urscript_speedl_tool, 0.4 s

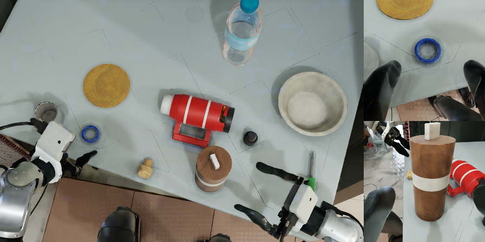R 123 829 135, -86 9 50, 50 1 87, 71. L -204 893 233, 42 67 61, 82 0 -57, 61. Camera 937, 0 95 30, 100 0 0

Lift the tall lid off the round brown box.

speedl(in_tool([0.004, -0.001, 0.101, 0.00, 0.00, 0.00]), a=5) # right
rq_move(0) # right
speedl(in_tool([-0.001, 0.000, 0.000, 0.00, 0.00, 0.00]), a=5) # left
rq_move(37) # left
